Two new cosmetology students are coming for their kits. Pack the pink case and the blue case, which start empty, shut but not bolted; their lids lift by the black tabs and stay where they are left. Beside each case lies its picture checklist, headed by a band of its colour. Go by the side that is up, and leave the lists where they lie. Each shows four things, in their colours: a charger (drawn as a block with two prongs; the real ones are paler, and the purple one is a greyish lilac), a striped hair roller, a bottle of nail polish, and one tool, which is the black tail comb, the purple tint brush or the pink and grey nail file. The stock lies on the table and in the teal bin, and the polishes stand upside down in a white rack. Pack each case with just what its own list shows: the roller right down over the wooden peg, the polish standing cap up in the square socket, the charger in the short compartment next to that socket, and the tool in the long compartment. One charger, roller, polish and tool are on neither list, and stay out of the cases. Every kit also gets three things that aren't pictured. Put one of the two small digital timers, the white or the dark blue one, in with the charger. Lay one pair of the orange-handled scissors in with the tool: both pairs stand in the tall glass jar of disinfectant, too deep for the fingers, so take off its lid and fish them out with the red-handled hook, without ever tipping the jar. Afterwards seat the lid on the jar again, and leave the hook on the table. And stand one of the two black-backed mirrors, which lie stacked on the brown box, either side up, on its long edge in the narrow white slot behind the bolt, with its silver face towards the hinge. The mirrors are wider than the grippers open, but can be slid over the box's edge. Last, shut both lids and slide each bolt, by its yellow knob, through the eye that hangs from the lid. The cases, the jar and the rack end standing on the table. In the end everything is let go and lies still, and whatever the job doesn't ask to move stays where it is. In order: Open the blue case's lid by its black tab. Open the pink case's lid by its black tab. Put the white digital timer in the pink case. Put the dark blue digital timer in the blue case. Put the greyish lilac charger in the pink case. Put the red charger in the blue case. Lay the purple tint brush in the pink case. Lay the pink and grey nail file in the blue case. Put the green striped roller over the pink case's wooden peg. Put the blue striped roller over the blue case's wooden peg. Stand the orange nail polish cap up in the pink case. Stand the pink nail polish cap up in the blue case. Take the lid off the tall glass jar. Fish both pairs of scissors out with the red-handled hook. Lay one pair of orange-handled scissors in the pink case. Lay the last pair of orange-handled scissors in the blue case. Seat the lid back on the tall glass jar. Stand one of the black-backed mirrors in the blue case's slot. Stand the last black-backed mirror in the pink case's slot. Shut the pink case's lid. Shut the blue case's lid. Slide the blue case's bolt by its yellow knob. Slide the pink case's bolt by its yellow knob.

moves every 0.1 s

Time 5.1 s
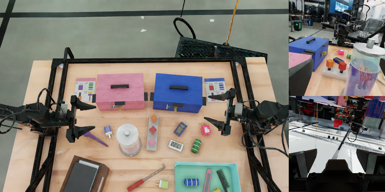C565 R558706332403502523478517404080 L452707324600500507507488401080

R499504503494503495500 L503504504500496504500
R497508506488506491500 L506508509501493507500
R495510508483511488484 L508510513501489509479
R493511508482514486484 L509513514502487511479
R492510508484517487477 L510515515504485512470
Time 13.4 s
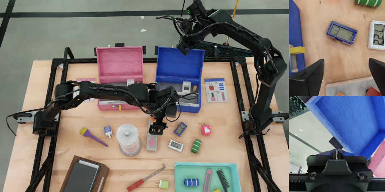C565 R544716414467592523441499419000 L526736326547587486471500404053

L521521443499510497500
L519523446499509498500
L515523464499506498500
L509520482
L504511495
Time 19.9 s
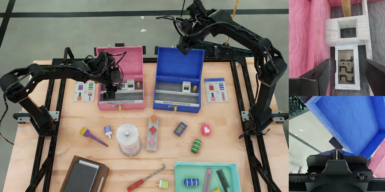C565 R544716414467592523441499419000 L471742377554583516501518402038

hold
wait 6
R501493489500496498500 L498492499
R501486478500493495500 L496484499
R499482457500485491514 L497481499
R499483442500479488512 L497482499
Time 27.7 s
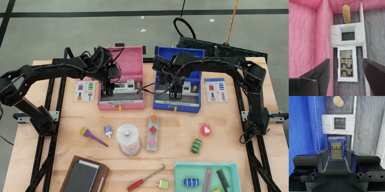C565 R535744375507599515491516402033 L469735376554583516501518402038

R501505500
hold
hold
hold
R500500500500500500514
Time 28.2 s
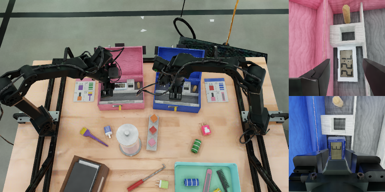C565 R535745374507599515491516402034 L469735376554583516501518402038

R500500500500500500505
hold
hold
hold
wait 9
R500491499 L502498488500506503500
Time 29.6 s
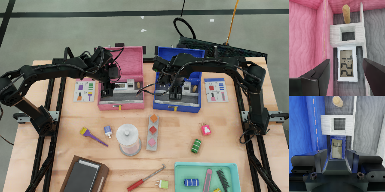C565 R535745375507599515491516402038 L469734376554583515500518402038

R500483499 L503496477500512506500
R500480498 L503494457502523510504
R500483498 L500493444503530513500
R500490500 L494498435503536515507
R500496500 L489502436503537516505
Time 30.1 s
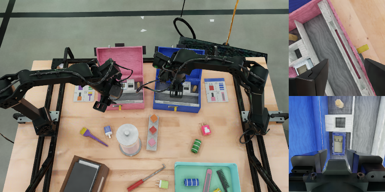C565 R535738374507599515491516402038 L470732351538592495452515414043

L482506438503539516507
L477508439503541515505
L475517447502538513500
L476524454502534512500
L486525473501520507500
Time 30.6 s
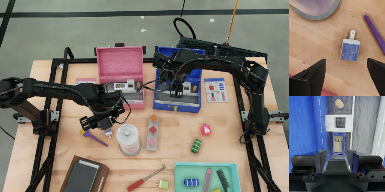C565 R535738374507599515491516402038 L460740323509598483408501460049

L495523489501508503500
L500513499
L500504500
hold
hold
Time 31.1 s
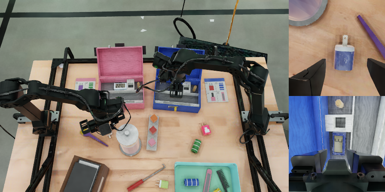C565 R535738374507599515491516402038 L459744322507598483407500464049

hold
L502507500500502500500
L502514499500505500500
L502516499500504500500
L501514499
L500511499
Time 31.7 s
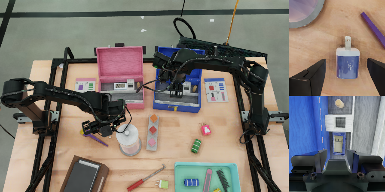C565 R535737374507599515491516402038 L460750321506598483405501468049

L500508499
L500505499500500500468
L499502500500500500468
L500500500500500500479
L499500500500500500488
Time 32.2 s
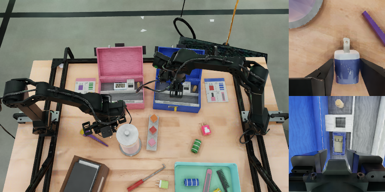C565 R535737374507599515491516402038 L460751321507598483405501468029

L500500500500500500489
L500500500500500500489
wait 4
L499491500
L499482500
L502466512501492499490
L503457523502484499490
L505460543503471498490
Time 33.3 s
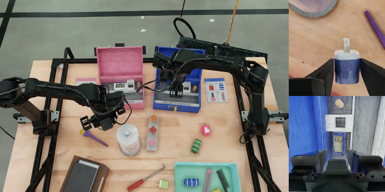C565 R535737374507599515491516402038 L461738328510598486411502454029

L506469555504463497490
L502475563505459497490
L497476563505459496490
L490481564505458496490
L486486565505457495490
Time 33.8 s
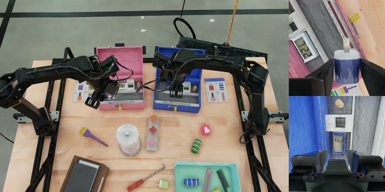C565 R535737374507599515491516402038 L459727359519598505462512408029

L483502559504462496490
L482516553504466496490
L489524531502480498490
L495522513501491499490
L499513502
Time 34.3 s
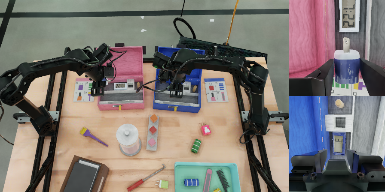C565 R535737374507599515491516402038 L453734376518597517500517402029

L499505500
hold
hold
L501508500500500498490
L503516500500500495490
L501520499500500497490
